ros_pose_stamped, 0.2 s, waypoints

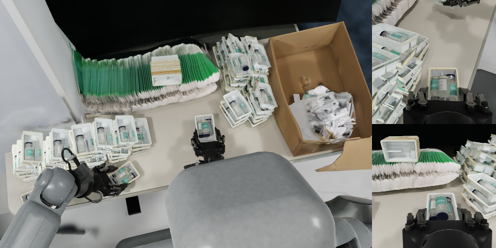R 480 -143 52, 86 -10 -50, -12 -99 0, 60. L 387 146 41, 23 -55 -80, -92 -38 0, 60. Camera -18 38 1350, 38 -9 -92, -23 -97 0
right_pose: {position: {x: 0.4805, y: -0.1429, z: 0.0517}, orientation: {x: 0.865, y: -0.050, z: 0.499, w: 0.029}}
right_gripper: {position: 0.0598}
left_pose: {position: {x: 0.3873, y: 0.1465, z: 0.0409}, orientation: {x: 0.789, y: -0.527, z: 0.263, w: 0.174}}
left_gripper: {position: 0.0599}

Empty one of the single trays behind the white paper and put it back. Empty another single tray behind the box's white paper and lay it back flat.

right_pose: {position: {x: 0.4831, y: -0.1507, z: 0.0750}, orientation: {x: 0.864, y: -0.051, z: 0.500, w: 0.029}}
right_gripper: {position: 0.0581}
left_pose: {position: {x: 0.3799, y: 0.1220, z: 0.0431}, orientation: {x: 0.781, y: -0.539, z: 0.260, w: 0.178}}
left_gripper: {position: 0.0570}
